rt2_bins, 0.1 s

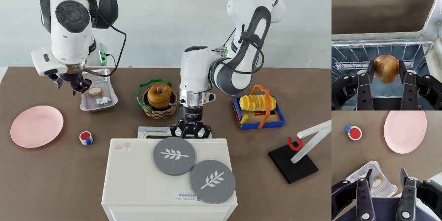R 499 -327 250, -21 -32 -92, -25 -90 36, 47. L 646 71 97, 59 -2 -81, 6 100 1, 45. Camera 1059 -40 887, -59 4 -80, 2 100 3

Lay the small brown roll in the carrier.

0 128 128 128 128 128 128 117 128 128 128 129 128 128 244
